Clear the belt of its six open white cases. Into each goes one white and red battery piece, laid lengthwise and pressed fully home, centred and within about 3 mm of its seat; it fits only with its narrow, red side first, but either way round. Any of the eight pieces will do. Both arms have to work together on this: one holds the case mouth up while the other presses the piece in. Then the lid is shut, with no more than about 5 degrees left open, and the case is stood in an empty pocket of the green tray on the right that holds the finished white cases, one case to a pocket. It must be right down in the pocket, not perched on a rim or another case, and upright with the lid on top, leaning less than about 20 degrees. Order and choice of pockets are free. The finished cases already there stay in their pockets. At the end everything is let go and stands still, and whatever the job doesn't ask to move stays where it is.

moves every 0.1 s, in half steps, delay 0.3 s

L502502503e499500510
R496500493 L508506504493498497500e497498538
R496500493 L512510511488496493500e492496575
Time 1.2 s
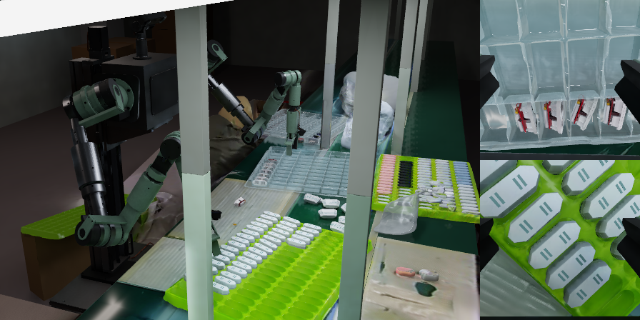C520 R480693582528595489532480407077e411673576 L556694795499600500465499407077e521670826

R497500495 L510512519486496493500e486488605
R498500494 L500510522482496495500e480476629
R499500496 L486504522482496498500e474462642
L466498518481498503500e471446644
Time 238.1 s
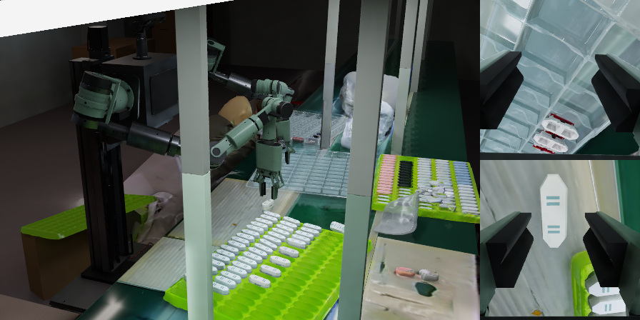C520 R524698691501600500581500441037e474643641 L541694769508598517409514462048e548634827

L469520590501422487491
L466526573501442490491
L476522540501470494491e468534528
Re494504513 L487518513502494499500e480526506
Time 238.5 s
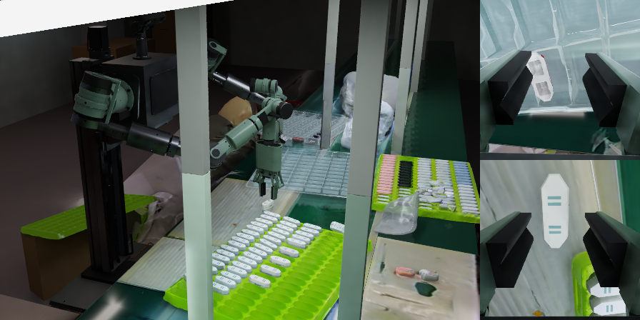C520 R524698691501600500581500441037e473644642 L536697790506597523460523411035e541643839

Re494504513 L494510502
hold
hold
hold
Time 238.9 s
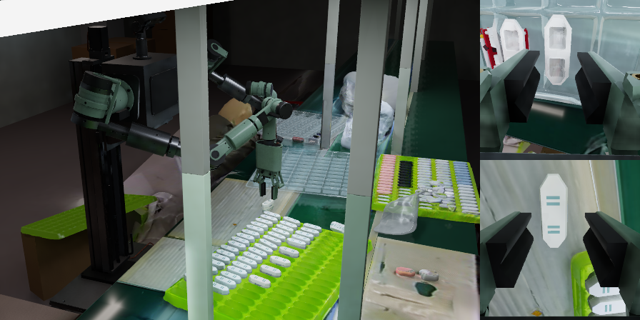C520 R524698691501600500581499441037e473644642 L533700795505597524473525407027e536648845

hold
hold
hold
hold
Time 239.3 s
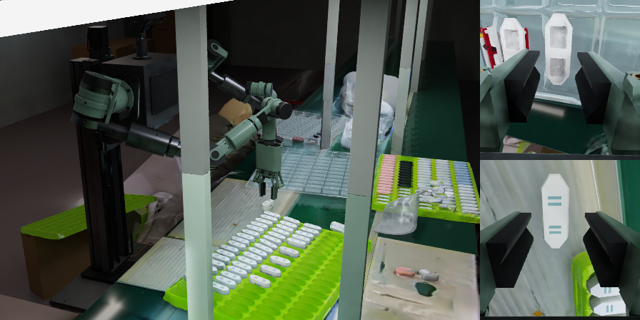C520 R524698691501600500581499441037e472644643 L533700795505597524473525407027e536648845

R499510503 L502504503
R499522506 L503510505
R499530506 L505514504499500498500
R499534503 L505516504
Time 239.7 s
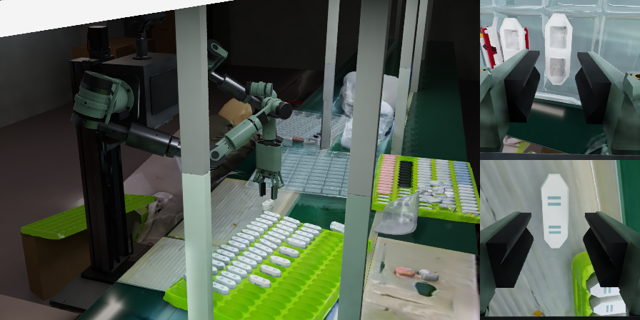C520 R524698691500600500581500441037e472645643 L533701795505597524473524407027e536648845

R500528500 L502516503
R500522500 L501514502e485518503
R500512500500500500495 L501508502e486520497
R500504500500500500495 L498504501
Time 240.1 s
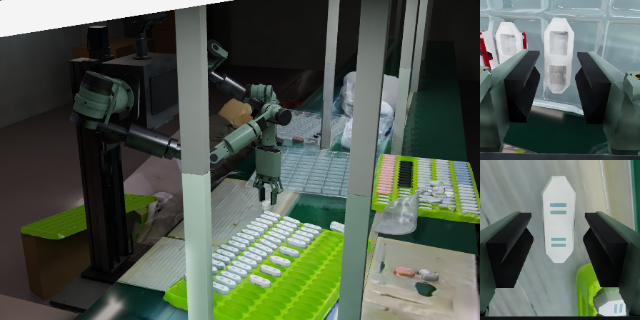C520 R524705692500600500581500441037e470647643 L534704796506597523474524407027e535649847

R500502500500500500495
R500500500500500500491
R500500500500500500491
R500500500500500500491
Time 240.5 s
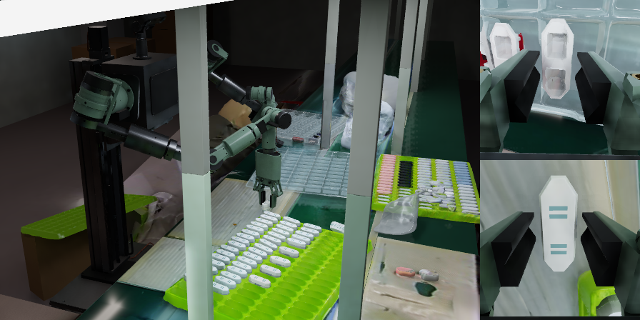C520 R524706692500600500581500441033e470648643 L534705796506597523474524407027e533651847

R500500500500500500491e497502509
R500500500500500500495
R500500500500500500495
R500500500500500500495
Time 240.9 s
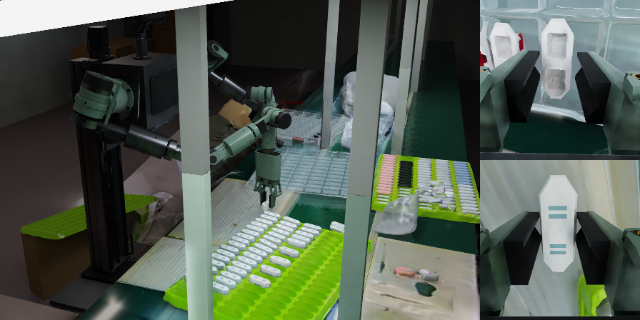C520 R524706692500600500581500441025e470648643 L534705796506597523474524407027e533651847

R500500500500500500506
hold
R500490500 L500502500
R497478499 L501506502
R501452490500504500500 L501506502
R503430479500508500500 L500504500
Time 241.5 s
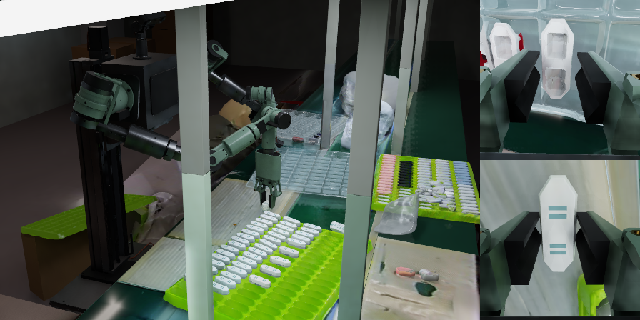C520 R524706692500600500581500441025e470648644 L534705796506597523473524407027e533651847

R511442430500524500500
R519462387500540500500 Le489514495
R520482360500550500500 Le489516495
R520494350500554500500
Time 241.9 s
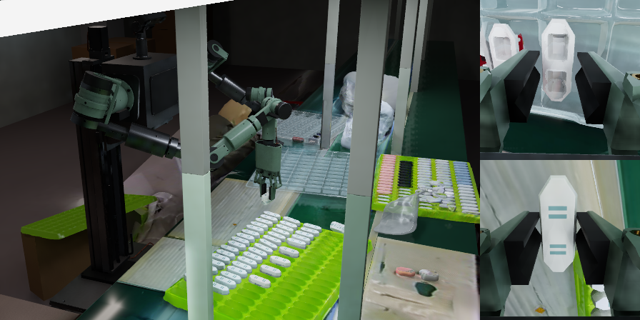C520 R524696687500600500577500436025e472645641 L534706796506597523473524407027e532651848

R520500345498554501500e487516430
R521500347500554500500e487512434
R520500353500554500500
R519500358500550500500
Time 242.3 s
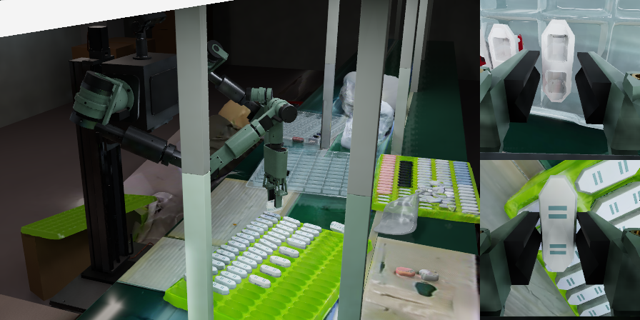C520 R529692654500600500544500410025e472647623 L534706796506597523473524407027e532653847

R519500355500552500500 Le489516495
R519500348500554500500 Le488516493
R521502347500554500500
R521502347500556500500e500472445
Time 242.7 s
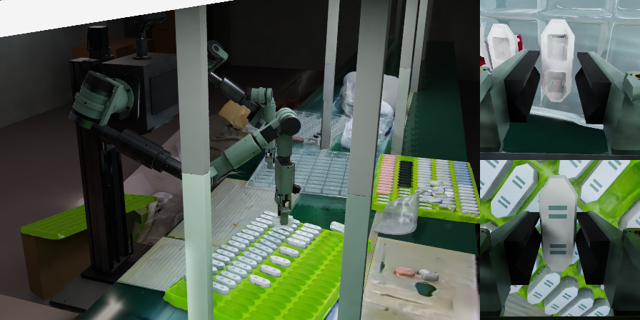C520 R533691622500600500504500400025e470647608 L534706796506597523473524407027e531653847

R519510355500552500500e501468451
R518518364500548500500
R511520409500532500500
R507516452500516500500 Le488514493
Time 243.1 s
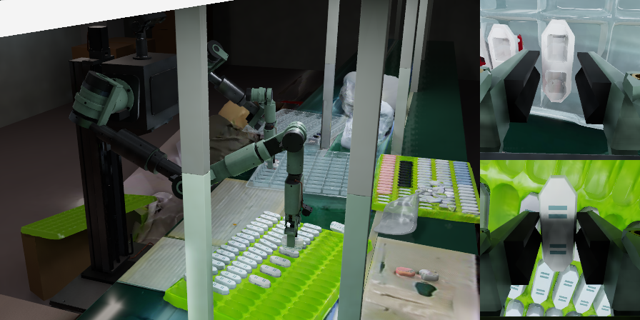C520 R538693590500600500464500407025e469642596 L534706796506597523473524407027e530655846

R503508483500506500500 Le489514495
R499502496
hold
hold
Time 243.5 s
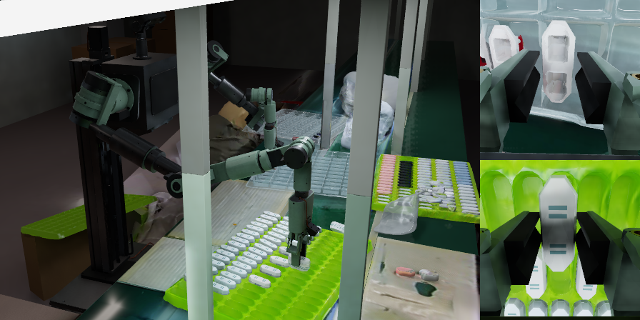C520 R540697577500600500449500414025e469638590 L534706796506597523473524407027e529656846

hold
R498510501 L500498500
R498520504501502502500 L499494498
R497532502 L499494498
R498540501
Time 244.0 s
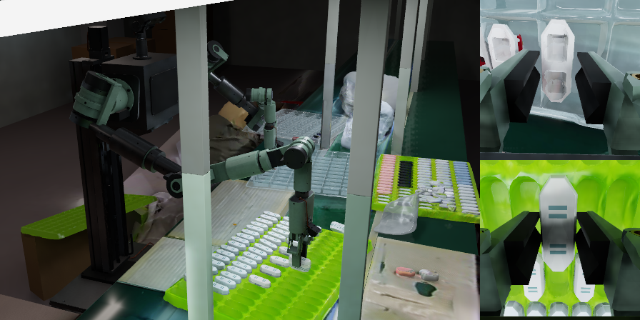C520 R540697576500600500449500414025e468639590 L534706796506597523473524407027e529656845

R498534501
R500526500
R500514500500500500514 Le494510494
R498506501500500500510 Le494510494
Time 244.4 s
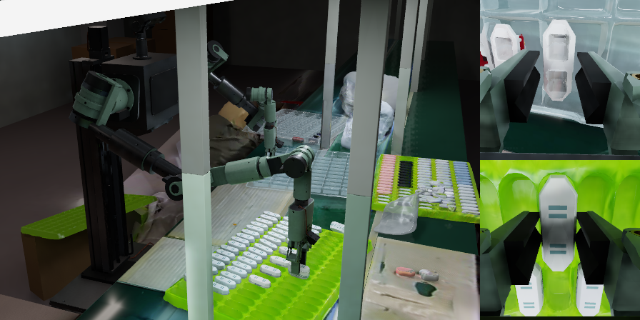C520 R539703576500600500448500415025e468640591 L534706796506597524474524407027e529656845

R500502500500500500508
hold
hold
hold
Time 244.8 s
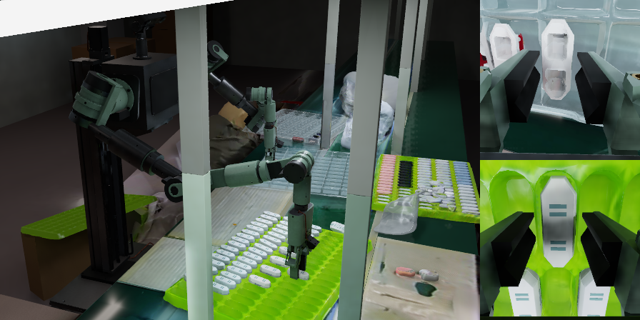C520 R539706576499600500448500415034e467642591 L534705796506597523474524407027e528657844

R500482500
R500464500
R500448500
R500440500
R502464499
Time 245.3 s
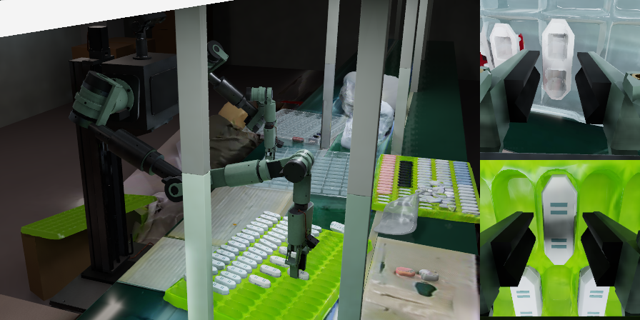C520 R539704577499600501448500415034e467641591 L534705796506597523474524407027e528657844

R502492499e506496508
R500500500e504500509
hold
hold
